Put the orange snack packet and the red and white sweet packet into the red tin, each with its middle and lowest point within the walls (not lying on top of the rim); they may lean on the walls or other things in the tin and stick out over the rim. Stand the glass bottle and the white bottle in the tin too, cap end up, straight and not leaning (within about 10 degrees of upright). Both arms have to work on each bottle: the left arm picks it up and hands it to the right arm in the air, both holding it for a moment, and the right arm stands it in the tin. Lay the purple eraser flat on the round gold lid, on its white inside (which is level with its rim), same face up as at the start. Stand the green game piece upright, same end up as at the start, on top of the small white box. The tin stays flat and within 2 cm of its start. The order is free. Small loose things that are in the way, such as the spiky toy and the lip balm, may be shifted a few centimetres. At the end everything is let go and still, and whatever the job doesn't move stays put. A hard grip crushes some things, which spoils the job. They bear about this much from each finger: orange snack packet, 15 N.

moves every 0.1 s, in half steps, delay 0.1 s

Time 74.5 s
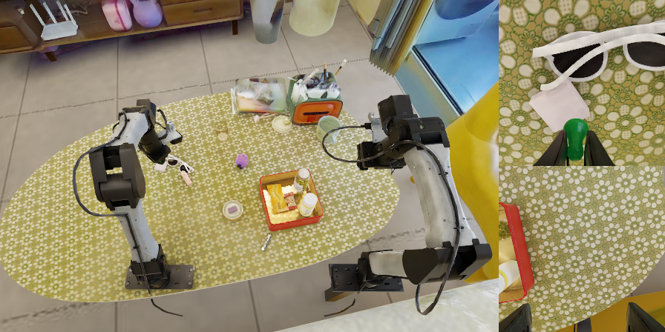C561 R580681349502596529600497503059 L417735384502600502575500434013

R503482503509496500500 L484524511500484500500
R502480505508496501500 L491524511502490501500
R502482505508498501500 L493524512504494502500
R502482505508498501500 L492524508
R499486502506498501500 L494526504
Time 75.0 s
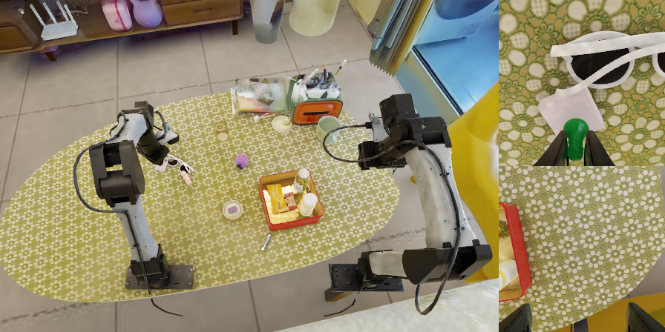C561 R580680349502595530600496505059 L414740385502600501580499440013

R499490502 L493516506
R499496502 L493508506
L493504506
L494502504
L494502504
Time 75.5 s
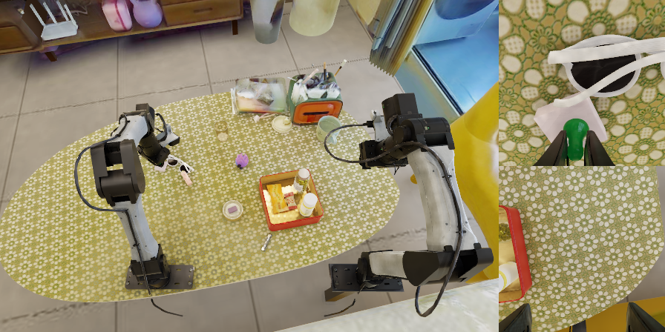C561 R580679349502595532600496506059 L414742385502600501580499440013

L494502504
L495502502
L495502502
L495500502
L496500500
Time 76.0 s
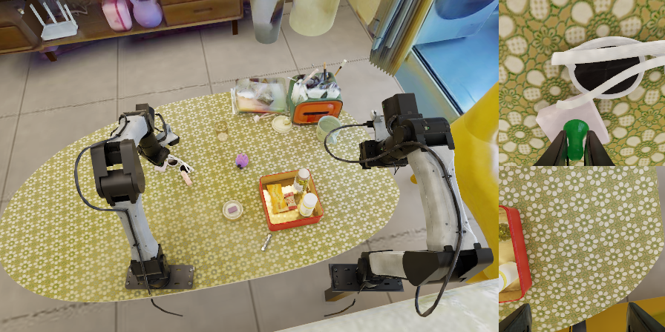C561 R580679349502595532600496506059 L414742385502600501581499441013

hold
hold
hold
L500500500500500500521
L500500500500500500521
L500500500500500500512
